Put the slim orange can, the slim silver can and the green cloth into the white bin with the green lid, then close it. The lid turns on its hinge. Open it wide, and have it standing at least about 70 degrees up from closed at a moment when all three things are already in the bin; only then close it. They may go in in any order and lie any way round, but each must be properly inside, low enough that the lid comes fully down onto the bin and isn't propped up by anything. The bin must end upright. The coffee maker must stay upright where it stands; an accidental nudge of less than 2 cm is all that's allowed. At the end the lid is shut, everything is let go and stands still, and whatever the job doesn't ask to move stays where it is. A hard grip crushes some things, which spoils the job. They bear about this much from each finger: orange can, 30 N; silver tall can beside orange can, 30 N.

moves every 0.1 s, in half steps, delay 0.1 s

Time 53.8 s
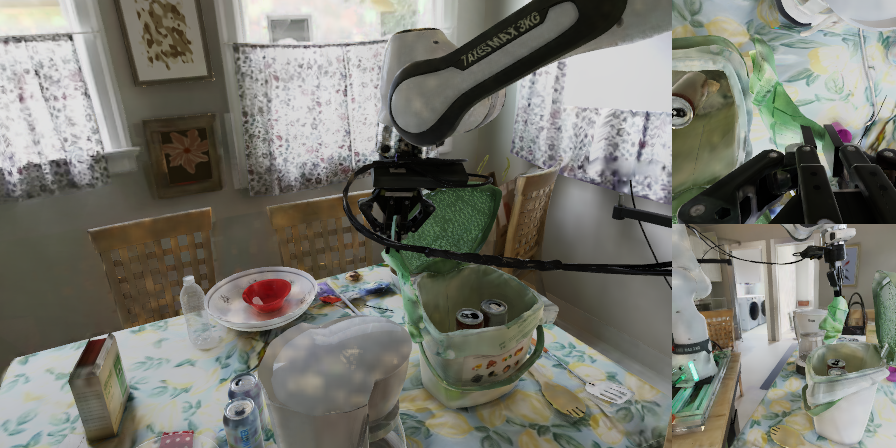C522 R518583421490599509401490493013e609488336

hold
hold
hold
hold
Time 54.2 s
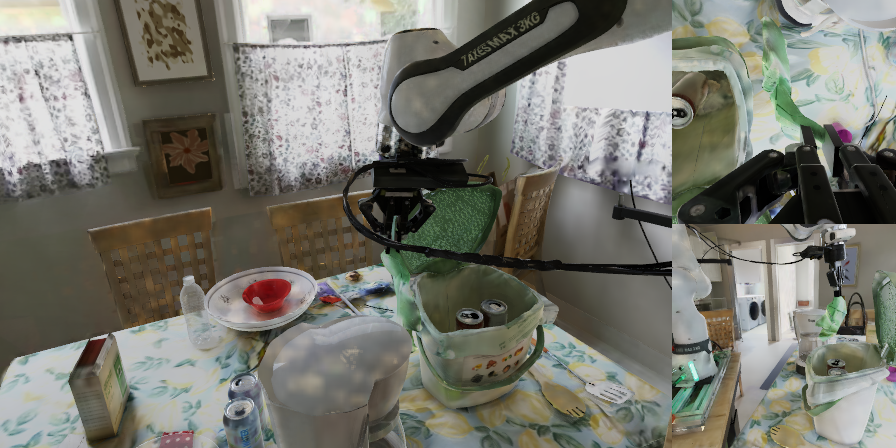C522 R518583421490599509401490493013e609488336

hold
hold
hold
hold
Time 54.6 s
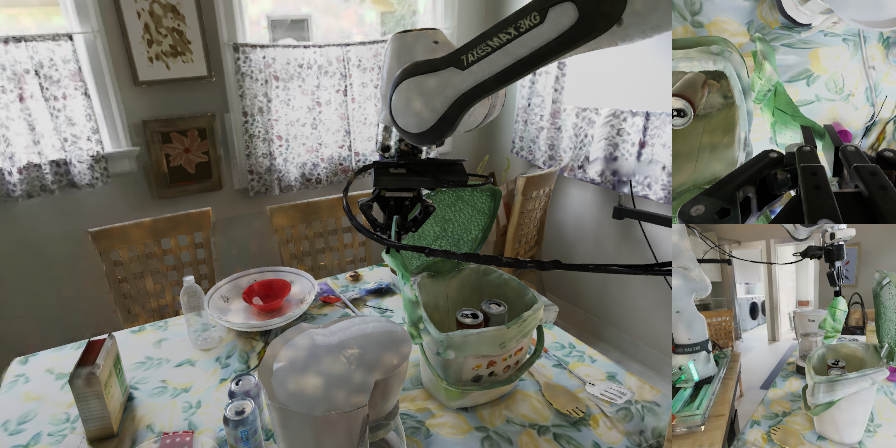C522 R518583421490599509401490493012e609488336

hold
hold
hold
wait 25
R502500501500500500489
